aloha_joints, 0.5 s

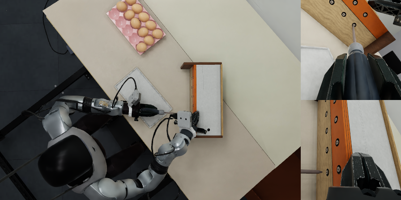R joints -49 -29 15 4 -13 41 37, 432 -114 130, 78 33 -54, 62 -57 55, 0. L joints -12 27 -35 -10 -67 1 2, 301 -14 70, 77 -63 -5, -41 -56 72, 26. Camera 288 -3 1221, 2 3 -100, 83 -56 0
[-0.206, 0.468, -0.611, -0.178, -1.163, 0.012, 0.040, 0.32, -0.849, -0.498, 0.259, 0.066, -0.231, 0.723, 0.646, 0.00]

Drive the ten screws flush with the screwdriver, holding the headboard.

[-0.175, 0.410, -0.540, -0.191, -1.449, 0.074, 0.056, 0.00, -0.823, -0.489, 0.253, 0.094, -0.225, 0.673, 0.619, 0.00]
